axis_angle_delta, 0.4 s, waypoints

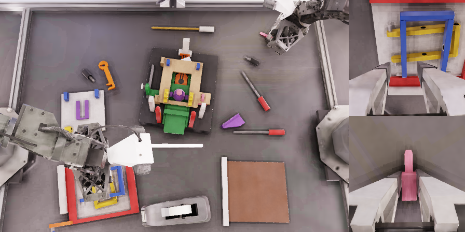R 317 -285 14, 20 33 -92, 85 -52 0, 14. L -61 168 102, 2 5 -100, -99 -15 -3, 27. Camera -161 14 798, 30 -2 -96, -1 -100 1

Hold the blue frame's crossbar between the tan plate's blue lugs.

right position: -1.1 0.6 2.6; rotation: -0.20 0.27 0.94 1.1; gripper: 0.0
left position: 0.0 0.0 0.0; rotation: -0.15 0.00 -0.99 0.1; gripper: 2.6
